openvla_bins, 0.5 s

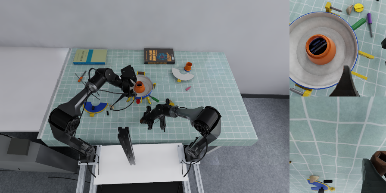R -7 154 969, -51 42 76, 5 89 -45, 19. L -66 -39 877, 52 29 81, 28 83 -48, 58. Camera 968, 2 -52 -85

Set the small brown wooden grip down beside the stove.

120 139 139 123 128 132 0 128 128 128 128 128 128 148
